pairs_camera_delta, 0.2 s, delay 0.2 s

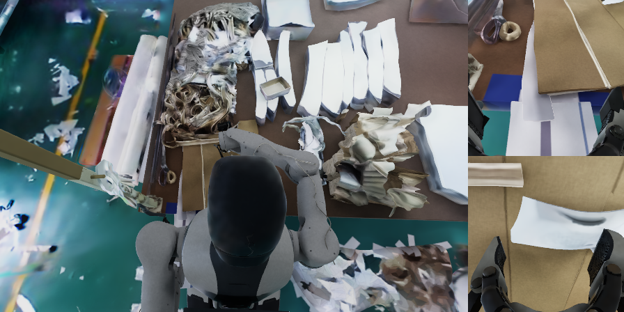R -17 -40 1218, -3 12 99, 98 -20 5, 95. L -247 280 1063, 3 -87 48, 100 2 -2, 121. Camera 1166, -1 -33 -94

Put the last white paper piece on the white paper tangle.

R: position x=+0 y=+4 z=+10 rotation rx=+0.0 ry=+0.0 rz=+0.0 grip=+1 | L: position x=+0 y=+0 z=+0
